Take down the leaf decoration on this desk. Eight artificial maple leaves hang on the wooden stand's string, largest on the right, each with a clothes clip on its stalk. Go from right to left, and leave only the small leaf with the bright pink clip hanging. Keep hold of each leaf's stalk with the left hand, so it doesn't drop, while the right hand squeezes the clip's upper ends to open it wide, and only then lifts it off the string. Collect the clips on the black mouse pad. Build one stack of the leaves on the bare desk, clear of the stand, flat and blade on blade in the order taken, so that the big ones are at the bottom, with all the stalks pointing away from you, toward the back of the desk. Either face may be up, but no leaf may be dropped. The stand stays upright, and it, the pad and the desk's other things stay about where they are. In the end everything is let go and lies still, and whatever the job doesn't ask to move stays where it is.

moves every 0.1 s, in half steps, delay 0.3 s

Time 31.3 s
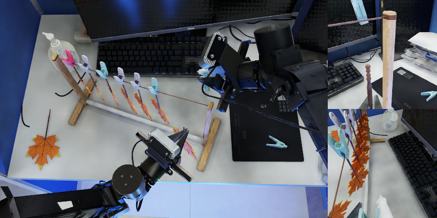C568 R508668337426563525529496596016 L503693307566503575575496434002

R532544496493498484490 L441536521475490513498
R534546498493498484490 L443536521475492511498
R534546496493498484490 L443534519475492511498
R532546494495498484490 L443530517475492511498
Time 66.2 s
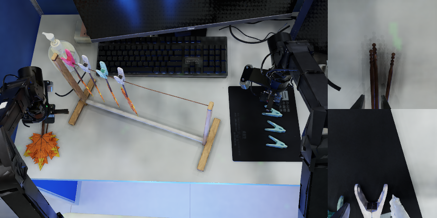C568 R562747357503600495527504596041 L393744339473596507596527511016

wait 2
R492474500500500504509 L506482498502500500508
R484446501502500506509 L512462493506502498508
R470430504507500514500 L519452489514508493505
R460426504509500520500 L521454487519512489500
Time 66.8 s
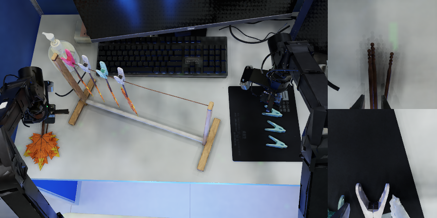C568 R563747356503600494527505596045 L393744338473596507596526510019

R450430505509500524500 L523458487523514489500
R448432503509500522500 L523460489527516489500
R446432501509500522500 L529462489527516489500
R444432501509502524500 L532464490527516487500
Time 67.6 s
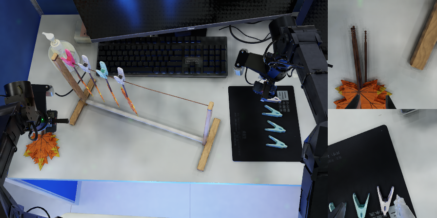C568 R548723357482598502526503597049 L404729331490593535599510500024

R440434499509502524500 L544470504527518487500
R438436497509502524500 L546470504527516487500
R438436497509502524500 L548468506527516487500
R438436497509500524500 L546468506529516487500
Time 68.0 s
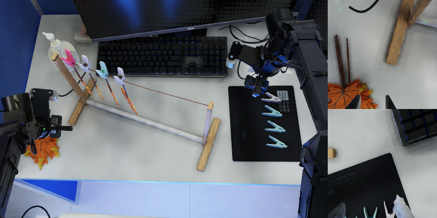C568 R538711357470595507526501597049 L411724328501587549600503492024

R438436497509500526500 L546468508529516487500
R438436495509502526500 L548466508527516487500
R436436495509502526500 L549464510529516487500
R434436495511500525500 L547464510529516487500
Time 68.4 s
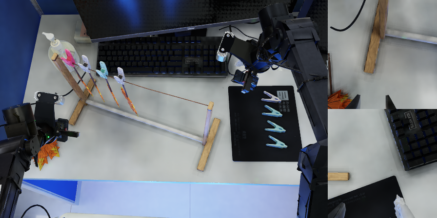C568 R528701356459591511526500597049 L420720327513578561598497482024

R434438493511500525500 L547462510527518487500
R433438491511500525500 L547460510527518487500
R431442489509500526500 L546460508529516485500
R431446487509500526500 L546460508529516485500
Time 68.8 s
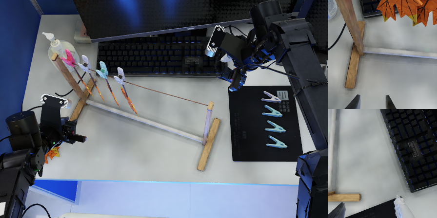C568 R517691355448584515526499596049 L428715327526566571596493472024

R429446486511500525500 L546458508529516487500
R429446486511500525500 L546456508529516487500
R429446486511500527500 L544454508529516487500
R429450484511500527500 L544454508529516485500
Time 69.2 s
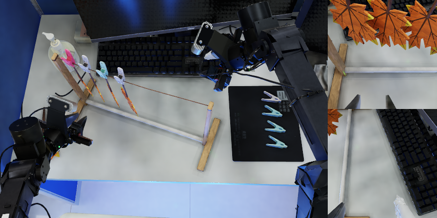C568 R506683352438576519527498596049 L437709327538552577592490461024

R429450482511500525500 L544452506529516485500
R429450480511500525500 L544450504529518487500
R429452478511500525500 L542450504531518486500
R429454480511500525500 L542450504531516486500
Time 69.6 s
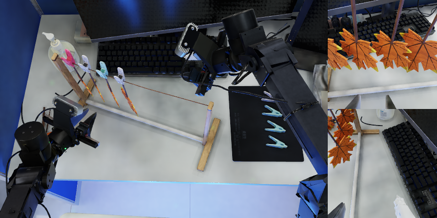C568 R494676348429567523527496596049 L444704327549536579587489451024

R431456479511502525500 L540450502529516487500
R439458483511502523500 L536452502527514487500
R457462490511502519500 L526462501522510491500
R466466492509502518500 L518468501518508493500
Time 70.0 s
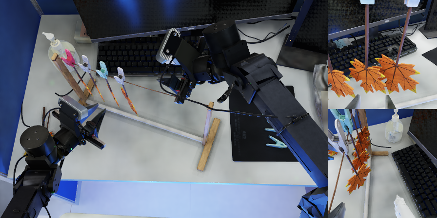C568 R481671343421556525527496596049 L452697327559519578580491441024

R468468492509502516500 L514474501514506493500
R467470490509502514500 L514478499512506495500
R474470491509502514500 L512478499512506495500
R478472493507502512500 L510482499510504496500
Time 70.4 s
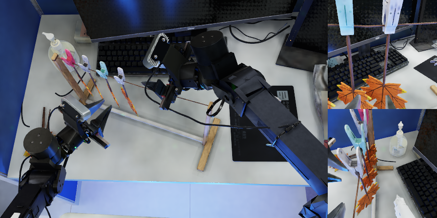C568 R474668340417549527528495596049 L456694327564509576577493436024

R480472495506500510500 L508484500508504498500
R482474495506500510500 L506484500508504498500
R484476497506500510500 L508482500510504497500
R484476495506500510500 L508480500510504497500
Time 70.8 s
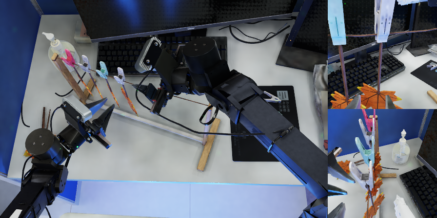C568 R470666338416545528529494596049 L457692327566505575575493434024

R486476497506502510500 L506484500508502498500
R490478499504502508500 L504488500506502498500
R496476500504500508500 L502490500
R496478500504500506500 L500492500
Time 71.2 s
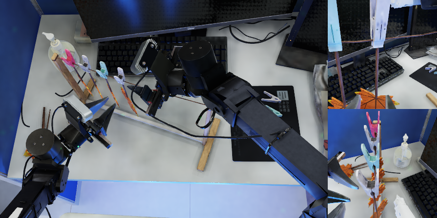C568 R468666337414543529529494596049 L458691327567503574574494433024

R496476500504500506500 L500490500
R498476500504500506500 L500490500
R498480500504500506500 L500492500
R498486500 L500494500
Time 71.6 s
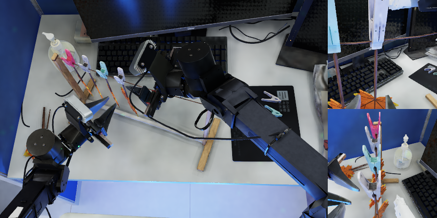C568 R468665337414543529529494595049 L459691327568502574574494433024

R498494498
hold
hold
hold
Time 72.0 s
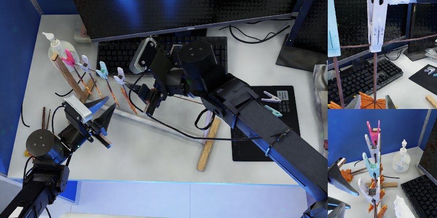C568 R468663337414540530530493595049 L459690327568501574574495432024

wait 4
R482508507500500500492 L515500519
R465516514500500500492 L532500536
R455522518 L536500544
R459524520 L534498544
R477512515 L519498527
R487508513 L511500515
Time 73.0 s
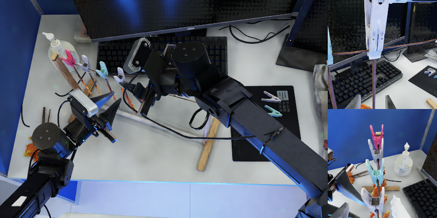C568 R462665338413540529528493596042 L464690332569501573573494431024

R487506513 L511500515
R489508511500502498492 L507502512500498502476
R496508508500502498492 L502500506500498502476
R500506506500502498495 L500502502500498502490
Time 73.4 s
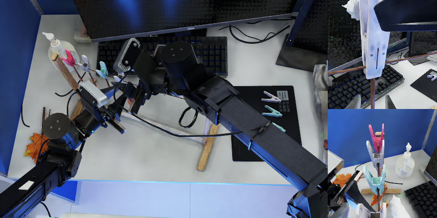C568 R458666340413539529529493596042 L467690337568501573573494432024

R500506506 L496502504
R502506506 L496502504
R502506506 L498502502
R502508506500502498466 L498502502
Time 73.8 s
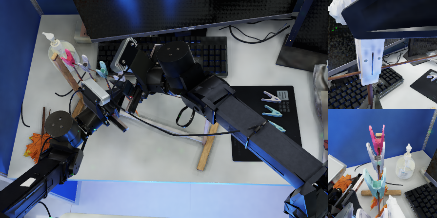C568 R457666340413539529529493596034 L468690337569501572572495431003

R502506504500502498466 L496502502
R500504500498500498481 L498502502
R498502498498500500485 L498502502
R498502498500500500485
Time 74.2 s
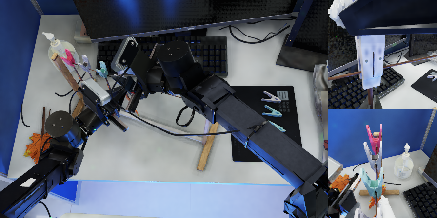C568 R458666341413540530530492595016 L468690337568501573573495432003

R498500498500500500485
R498486498
R498476500
R500472500
R502480500
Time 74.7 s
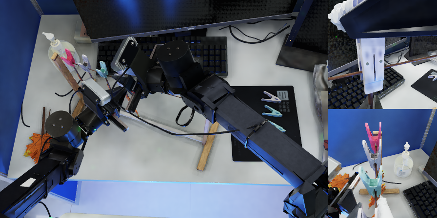C568 R458666341414540530530493595016 L468690337568501573573496432003

R502488500
R502488500
R500486500
R500486500
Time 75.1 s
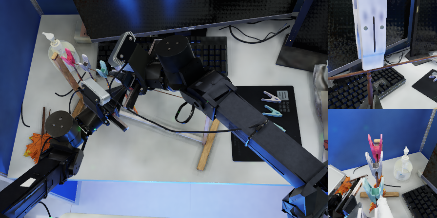C568 R458661341413540530530492595016 L468690337568501574573496432003

R500490500
R502496500
hold
hold
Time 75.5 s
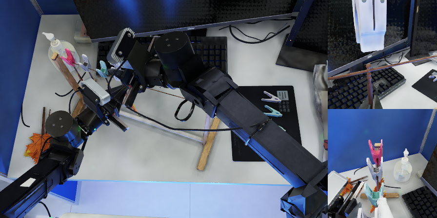C568 R457658341413540530530492595016 L468690337568501574573496432003

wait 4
R528494507498500494490 L500518502
R557488511495500486490 L502536504
R575492510493500482490 L511534483
R576502504493498480490 L522532461492500500498
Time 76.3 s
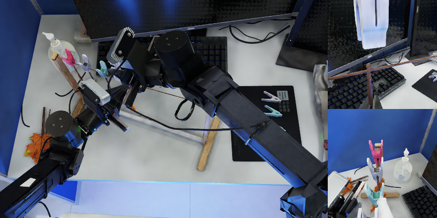C568 R458658341414541530530493595016 L468690338568500573573496432003

R574514494491496480490 L529530446490502503498
R574514492493494480490 L531494444
R574518490493494482490 L515486447506504498498
R572522488493496482490 L499492448
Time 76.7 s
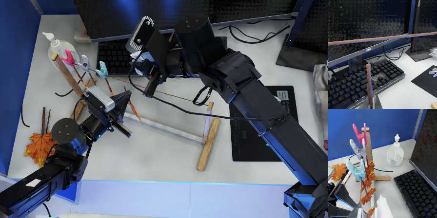C568 R473659344420553529531495595016 L471696332567503575575494434003

R570528488493496482490 L480498461498498502498
R567534487493496482490 L469504474492496506498
R567538487491496480490 L454518492483490511498
R565536485493496482490 L450530503475488513498
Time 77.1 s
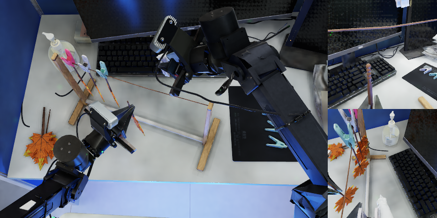C568 R486663344427563526530495595016 L470695323566503575575494434003

R565540485493496482490 L450534509473488513498
R563540485493496482490 L450532511473490513498
R563544485493496480490 L452532508473490513498
R563546485493496480490 L452530508475490513498
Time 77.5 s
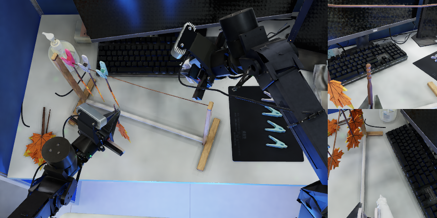C568 R499671343435573522529497596016 L459700325555521581583491445003

R561546485493496480490 L452530506475490513498
R561546483493498480490 L450528505475490513498
R559548483493498480490 L448528503475488513498
R559548483493498480490 L446528501475488513498
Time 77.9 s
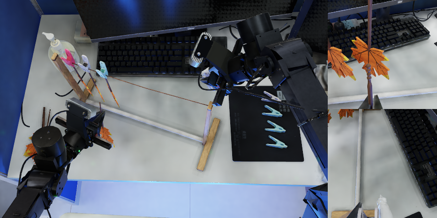C568 R510681341444581518528498596016 L448707327543542580590490457003

R557552481493498480490 L444526501475488513498
R557552479491498482490 L444524501475488513498
R555552479491496482490 L444524499475486513498
R555552479493496480490 L444524499475486515498
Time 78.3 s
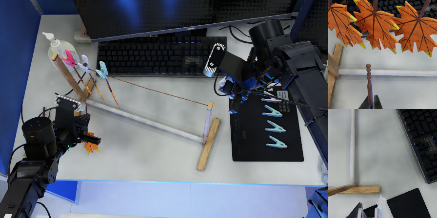C568 R521691339455588514528499596016 L436713328529560574595492470003

R553554477493498480490 L444524501475486515498
R549554478493498482490 L442524505475486513498
R547556478493498482490 L440524507475486513498
R545558478493498482490 L442522509475486513498
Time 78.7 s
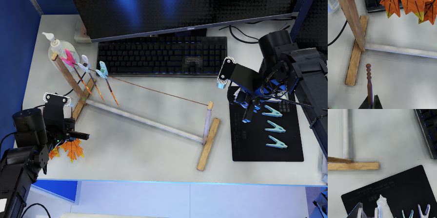C568 R532702335466594509527501596016 L424719327513576564598497482003

R541560474495498480490 L443522513475486513498
R537560472495498480490 L443522517475486513498
R531560470493498482490 L443524521475486513498
R525564471493498482490 L445524523475486513498
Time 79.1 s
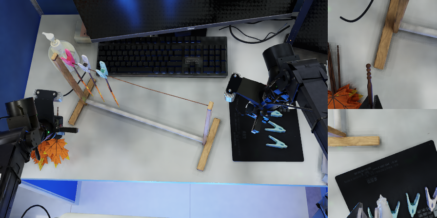C568 R540715331478597504527502596016 L411724329499588548600505494003

R516566469493498482490 L447530527475484513498
R508564468493498482490 L451532526477484513498
R505540480495500488490 L473520517486490507498
R501536484495502488490 L483520515488490505498
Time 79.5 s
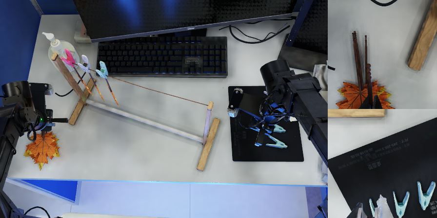C568 R545728325490599499527503596016 L400730333485594530599515502003

R499542482495502488490 L485526517488490505498
R497546478493500488490 L487530515486490507498
R501532484496500492490 L493520510490492504498
R501526488496500494490 L499516510496494502498
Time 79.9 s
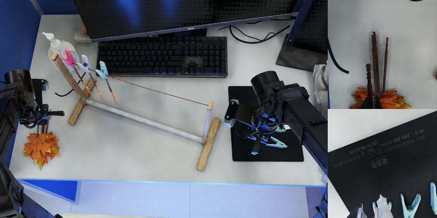C568 R545736322498600498527503596016 L394735336477596517597522508003

R501524490496500496490 L502518508
R501524488 L504516508500498498498
R501522490496502496490 L503514510
R501522490496500496490 L503514510500498500498
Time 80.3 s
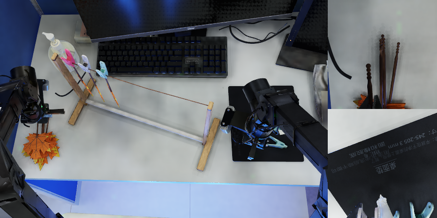C568 R545741321501600497526503596016 L392739337473596510596526510003

R501522488 L503514510
R501520488496500498490 L503514510502498500498
R501514490 L504508510
R501510490496500498527 L504504508502500500514
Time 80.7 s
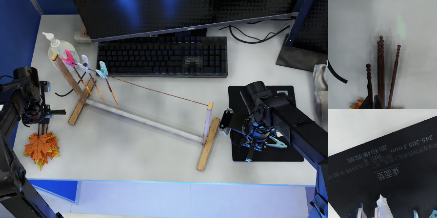C568 R545744321502600497527503596016 L392742337473596508596526510003

R501506490496500498527 L506500508502500498514
R501506490494500498519 L506500508504500498510
R503506490 L506500506
R503504488 L506500506
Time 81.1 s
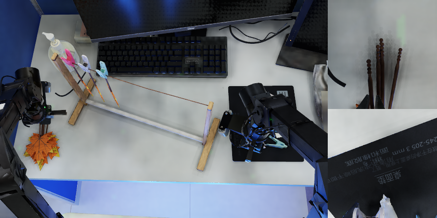C568 R544746321503600497527503596038 L391743338472596507596527511014

R502502492 L506500506
R502502494 L504500504
R502502496
hold
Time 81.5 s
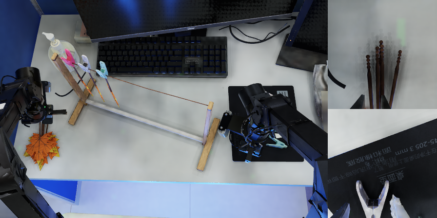C568 R545747320503600495527504596041 L392744338472596508596527511016

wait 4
R500472506502500502508 L506484498500502500508
R503446512504500506508 L512466495502502498508
R501428524507500514505 L520458493510508494505
R499426528507498520500 L520460491518512491500
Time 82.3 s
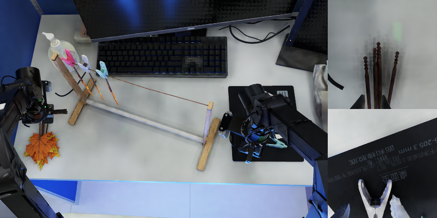C568 R545746319504600493527506596044 L392743338473596509596526511019

R496428530507498520500 L522466491519516489500
R492428530507496520500 L522468495521516489500
R488430533509496522500 L526470495521516487500
R486430531507496522500 L528472495523516487500
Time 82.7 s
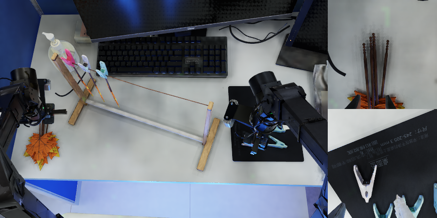C568 R546732325494600498528504596049 L396735336478596519598520508024

R482430533507498522500 L528472497523518489500
R478434531507498522500 L530472498523518489500
R473436529507498522500 L532472498523518489500
R469436530507498522500 L534474498523516487500
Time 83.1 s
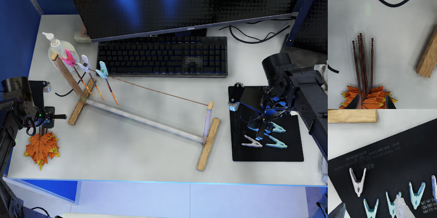C568 R544718332482598503527502596049 L401729334489593535599512501024

R463436528507498522500 L534474502523516487500
R459438524507498522500 L534474504523518489500
R453440520507498522500 L536474504523518489500
R447442519507498522500 L538474504523518487500
